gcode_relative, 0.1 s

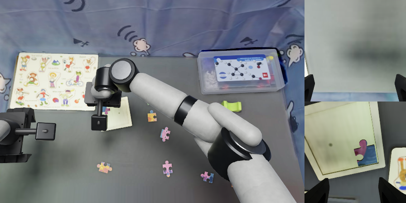R 430 135 65, 0 3 -100, 3 100 3, 53. L 302 331 138, 0 0 -100, -100 -4 0, 89. Camera 230 -6 743, 29 -1 -96, 1 -100 1

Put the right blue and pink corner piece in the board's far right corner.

T1 G91 G1 X-0.1 Y-4.7 Z0.3 A0.0 B0.0 C-1.0 S53.3
